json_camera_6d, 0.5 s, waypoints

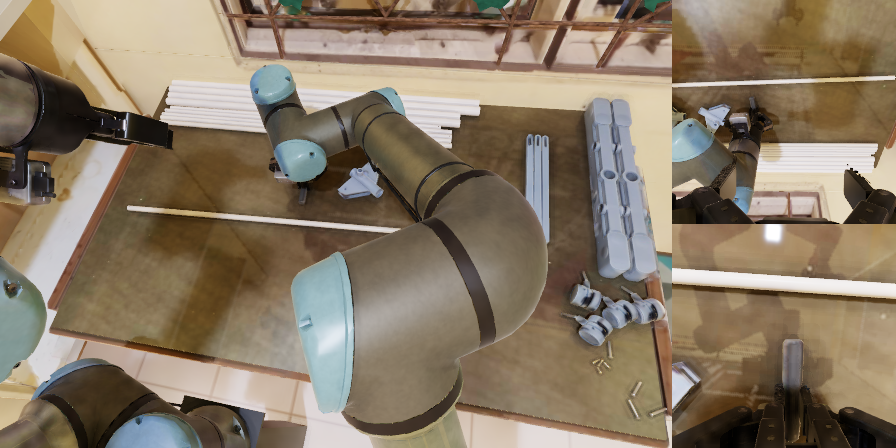R -74 -96 943, 9 44 89, -99 -4 12, 14. L -253 -112 513, 19 -4 98, -97 -13 18, 87. Camera 811, -9 -44 -89
{"right": {"position": [-0.074, -0.096, 0.943], "rotation": [-0.087, 0.898, -0.432, -0.992, -0.037, 0.123], "gripper": 0.014}, "left": {"position": [-0.253, -0.112, 0.513], "rotation": [-0.124, 0.990, 0.067, -0.974, -0.134, 0.181], "gripper": 0.087}}

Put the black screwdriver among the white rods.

{"right": {"position": [-0.074, -0.095, 0.944], "rotation": [-0.088, 0.898, -0.432, -0.991, -0.037, 0.126], "gripper": 0.027}, "left": {"position": [-0.253, -0.112, 0.513], "rotation": [-0.124, 0.990, 0.067, -0.974, -0.134, 0.181], "gripper": 0.087}}
